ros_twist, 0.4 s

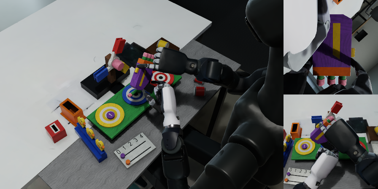R 433 44 268, 89 22 -41, 12 74 66, 65, tips 13 83 172, 12 163 186, -2 93 119, -22 96 123, -41 100 123. L 406 50 183, 95 -1 -31, 16 -85 51, 38, tips 31 102 166, 32 162 174, 30 105 106, 50 108 102, 68 113 99. Camera -67 579 1036, 43 -45 -78, -72 -70 0

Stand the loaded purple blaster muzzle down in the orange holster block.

right_twist: {linear: {x: 0.000, y: 0.000, z: 0.000}, angular: {x: 0.00, y: 0.00, z: 0.00}}
right_gripper: {position: 0.044}
right_thumb: {thumb_x: 0.000, thumb_y: 0.000, thumb_z: 0.000}
right_index: {index_x: 0.000, index_y: 0.000, index_z: 0.000}
right_middle: {middle_x: 0.000, middle_y: 0.000, middle_z: 0.000}
right_ring: {ring_x: 0.000, ring_y: 0.000, ring_z: 0.000}
right_little: {little_x: 0.000, little_y: 0.000, little_z: 0.000}
left_twist: {linear: {x: -0.020, y: -0.002, z: 0.007}, angular: {x: 0.01, y: 0.00, z: 0.01}}
left_gripper: {position: 0.046}
left_thumb: {thumb_x: 0.000, thumb_y: -0.002, thumb_z: 0.000}
left_index: {index_x: 0.000, index_y: 0.002, index_z: 0.000}
left_middle: {middle_x: 0.000, middle_y: 0.000, middle_z: 0.000}
left_ring: {ring_x: 0.000, ring_y: 0.000, ring_z: 0.000}
left_little: {little_x: 0.000, little_y: 0.000, little_z: 0.000}
